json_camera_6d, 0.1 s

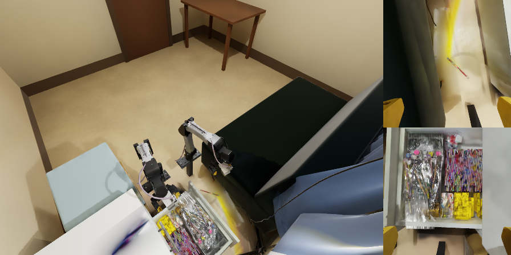R -124 408 967, 31 84 45, -77 50 -40, 94. L 197 284 1189, 21 80 56, -88 41 -26, 86. Camera 1636, 0 -63 -78
{"right": {"position": [-0.124, 0.408, 0.967], "rotation": [0.559, 0.218, -0.800, -0.768, 0.499, -0.401], "gripper": 0.094}, "left": {"position": [0.197, 0.284, 1.189], "rotation": [0.436, 0.441, -0.785, -0.876, 0.407, -0.258], "gripper": 0.086}}

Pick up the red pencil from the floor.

{"right": {"position": [-0.124, 0.408, 0.967], "rotation": [0.559, 0.217, -0.800, -0.768, 0.499, -0.401], "gripper": 0.094}, "left": {"position": [0.203, 0.315, 1.214], "rotation": [0.336, 0.541, -0.771, -0.922, 0.355, -0.153], "gripper": 0.083}}
